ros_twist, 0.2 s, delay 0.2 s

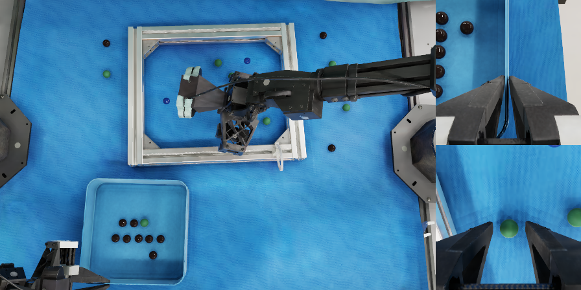R 55 -28 24, 2 20 -98, 99 -13 -1, 28. L -258 193 62, 0 -73 -68, -100 0 0, 3. Camera -159 11 791, 21 -3 -98, 2 -100 3

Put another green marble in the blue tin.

right_twist: {linear: {x: 0.002, y: -0.003, z: -0.002}, angular: {x: 0.00, y: 0.00, z: 0.00}}
right_gripper: {position: 0.028}
left_twist: {linear: {x: 0.000, y: 0.000, z: 0.000}, angular: {x: 0.00, y: 0.00, z: 0.00}}
left_gripper: {position: 0.000}
